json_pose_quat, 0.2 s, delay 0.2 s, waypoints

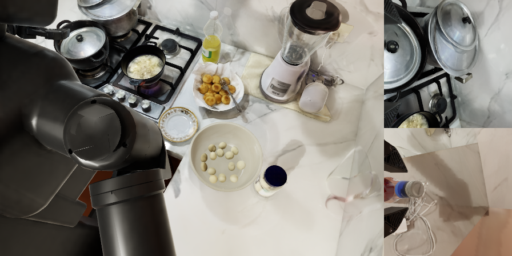R 38 -838 427, 76 -30 -58, -37 -93 0, 51. L 373 342 252, 79 -19 -58, -25 -97 -2, 103. Camera -80 -374 870, 40 19 -90, 42 -91 -1
{"right": {"position": [0.038, -0.838, 0.427], "rotation": [0.085, 0.873, -0.166, 0.451], "gripper": 0.051}, "left": {"position": [0.373, 0.342, 0.252], "rotation": [0.049, 0.882, -0.117, 0.454], "gripper": 0.103}}

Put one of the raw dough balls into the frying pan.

{"right": {"position": [0.017, -0.829, 0.441], "rotation": [0.084, 0.875, -0.171, 0.445], "gripper": 0.040}}
